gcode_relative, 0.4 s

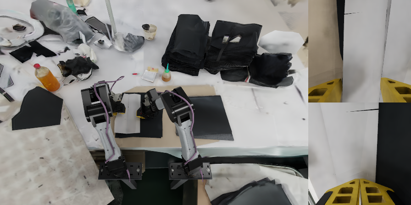R 336 102 20, 0 70 -71, -2 -71 -70, 0. L 341 216 46, -4 -32 -95, -1 -95 32, 42. Camera -151 19 1009, 51 -1 -86, 0 -100 1

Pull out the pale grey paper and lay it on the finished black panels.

T2 G91 G1 X-1.9 Y-13.7 Z10.6 A-2.3 B0.2 C-0.1 S41.9
